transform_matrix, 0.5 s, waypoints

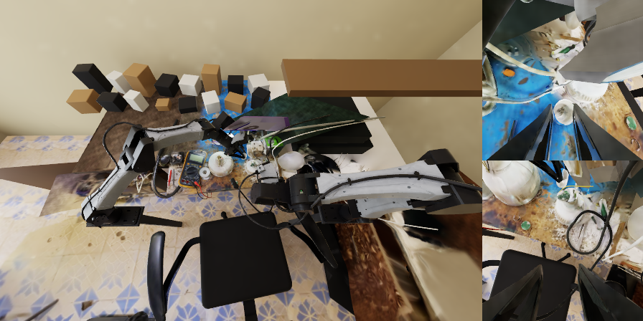R 97 -133 102, 45 21 -87, 41 -91 -1, 47. L 285 -55 34, -31 -73 -61, -94 16 29, 29. Camera -68 -34 657, 45 -2 -89, -1 -100 1
right matrix: 0.794 0.410 0.449 0.097 0.354 -0.912 0.207 -0.133 0.495 -0.005 -0.869 0.102; gripper: 0.047
left matrix: 0.117 -0.944 -0.308 0.285 -0.665 0.156 -0.731 -0.055 0.738 0.290 -0.609 0.034; gripper: 0.029

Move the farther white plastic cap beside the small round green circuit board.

right matrix: 0.793 0.411 0.450 0.097 0.356 -0.912 0.207 -0.133 0.495 -0.004 -0.869 0.102
left matrix: 0.241 -0.939 -0.244 0.309 -0.535 0.081 -0.841 0.010 0.809 0.333 -0.483 0.109; gripper: 0.000
